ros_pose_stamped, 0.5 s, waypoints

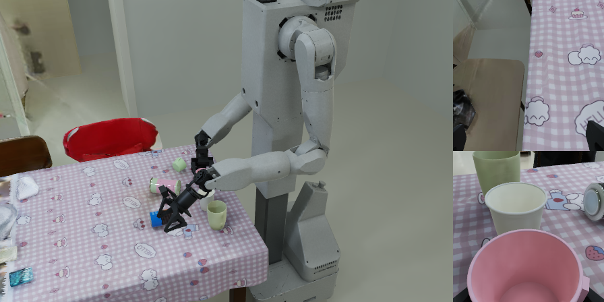R 325 -81 84, 32 90 -29, 94 -33 0, 59. L 606 295 234, 80 8 -60, -1 -99 -14, 89. Base. Head 0 66. Camera 842 1433 1320, -32 -76 -56, -92 39 0
right_pose: {position: {x: 0.3253, y: -0.0807, z: 0.0838}, orientation: {x: -0.654, y: -0.464, z: -0.487, w: 0.346}}
right_gripper: {position: 0.0590}
left_pose: {position: {x: 0.6060, y: 0.2950, z: 0.2342}, orientation: {x: -0.893, y: 0.034, z: -0.444, w: 0.060}}
left_gripper: {position: 0.0893}
base: {forward: 0.0000, left: 0.0000, turn_left: 0.000}
head: {pan: 0.000, tilt: 1.157}

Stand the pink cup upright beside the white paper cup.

right_pose: {position: {x: 0.3381, y: -0.0814, z: 0.0622}, orientation: {x: -0.651, y: -0.459, z: -0.494, w: 0.348}}
right_gripper: {position: 0.0531}
left_pose: {position: {x: 0.6060, y: 0.2950, z: 0.2341}, orientation: {x: -0.893, y: 0.034, z: -0.444, w: 0.060}}
base: {forward: -0.0001, left: 0.0001, turn_left: 0.000}
